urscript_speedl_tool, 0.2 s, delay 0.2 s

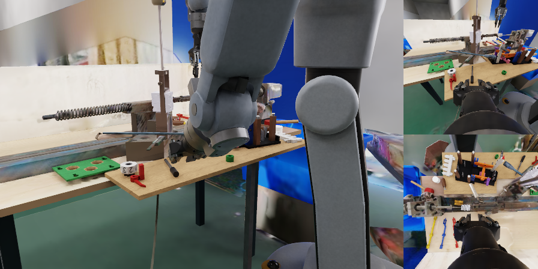R -9 93 1229, -2 100 -2, -77 -3 -63, 27. L -51 244 709, -29 56 78, 94 1 34, 33. Camera 307, 0 25 97, 100 0 0

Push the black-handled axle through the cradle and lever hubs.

speedl(in_tool([-0.108, -0.090, 0.042, -0.03, -0.18, -0.14]), a=5) # right
rq_move(187) # right
speedl(in_tool([-0.006, -0.004, 0.000, 0.00, 0.00, 0.00]), a=5) # left
rq_move(171) # left
